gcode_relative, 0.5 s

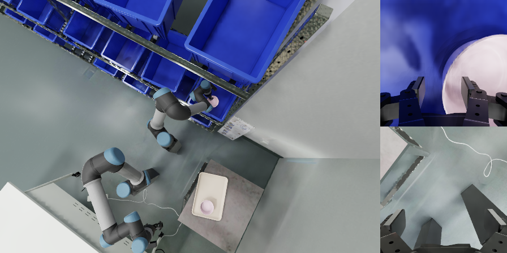R 335 -250 313, 4 0 -100, -67 -74 -3, 85. L 54 837 32, 18 12 -98, 96 -23 15, 41. Camera 256 268 1509, -11 15 -98, 79 61 0

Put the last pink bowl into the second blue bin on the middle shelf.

T2 G91 G1 X0.5 Y-5.4 Z29.8 A0.0 B0.0 C0.2 S40.3
